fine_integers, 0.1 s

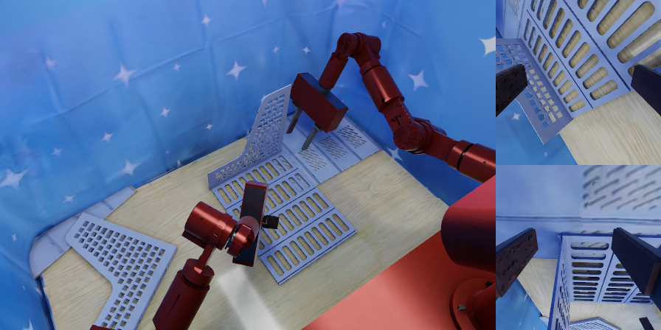R 557 -267 68, 3 32 -95, -100 -3 -4, 66. L 402 -25 90, 46 -44 -77, -55 54 -64, 94. Camera 43 229 852, 51 -32 -79, -53 -85 0
55682,-26711,6811,-20603,19922,2977,6575,40152,-2506,8975,-10578,25131,-9034,9350

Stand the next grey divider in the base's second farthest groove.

55682,-26710,6812,-20602,19921,2977,6615,42482,-512,10247,-11551,24378,-8926,9400
